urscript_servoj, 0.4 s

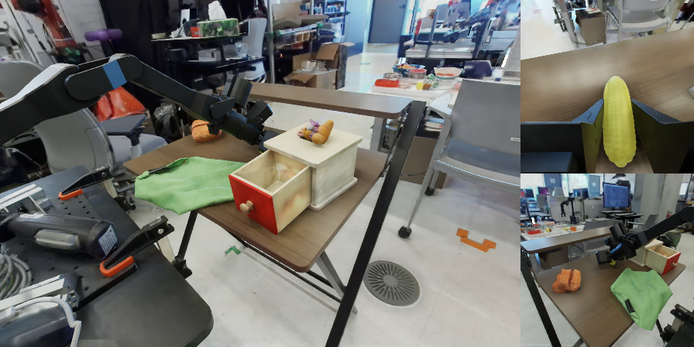R joints 5 163 126 -2 12 10, 685 28 23, 77 -14 -63, -18 -98 0, 28. Camera 211 -459 341, 55 65 -52, 73 -68 -8
servoj([0.0943, 2.8499, 2.1953, -0.0391, 0.2178, 0.1769])
rq_move(173)

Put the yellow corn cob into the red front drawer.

servoj([0.0971, 2.7986, 2.1106, -0.0066, 0.2204, 0.1791])
rq_move(200)
